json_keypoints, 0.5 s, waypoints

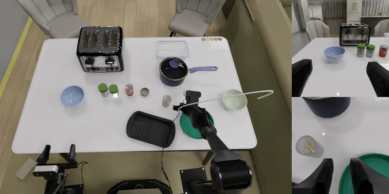R 387 -276 109, 63 3 -77, -10 -99 -11, 24. L 186 296 185, 100 -1 -7, -1 -100 -5, 82. Camera 5 -46 975, 45 -3 -89, -6 -100 1
{"right": {"points": [310.9, -279.2, 201.7, 388.8, -254.3, 111.2, 384.5, -297.5, 106.2]}, "left": {"points": [66.0, 297.2, 193.4, 185.0, 245.1, 182.5, 186.4, 346.7, 187.5]}}

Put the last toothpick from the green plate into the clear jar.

{"right": {"points": [280.8, -355.8, 194.3, 328.1, -341.7, 82.0, 301.2, -385.0, 76.9]}, "left": {"points": [66.1, 297.2, 193.4, 185.0, 245.0, 182.6, 186.5, 346.7, 187.4]}}
